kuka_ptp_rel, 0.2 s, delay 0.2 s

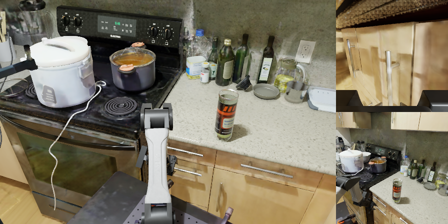R joints 31 149 64 34 11 -72, 434 177 295, 63 16 -76, 76 10 64, 31. Camera -316 -201 1189, 71 40 -58, 49 -87 0

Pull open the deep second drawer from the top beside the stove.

PTP_REL {A1 0.05, A2 0.05, A3 -0.13, A4 0.30, A5 0.13, A6 0.02}
GRIP(30.1)
